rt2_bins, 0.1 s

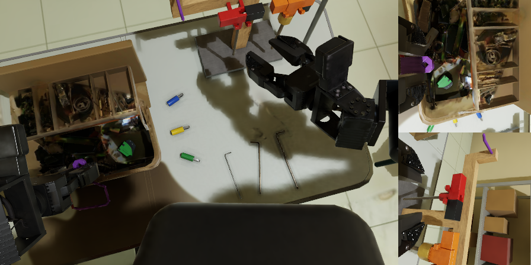R 436 -177 206, 87 30 -40, 32 -95 0, 46. L 280 250 157, 39 -16 -91, -11 -99 12, 26. Camera 156 24 780, 23 -5 -97, -23 -97 0

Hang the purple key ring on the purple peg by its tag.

0 128 128 128 128 128 128 113 132 127 131 128 125 126 255
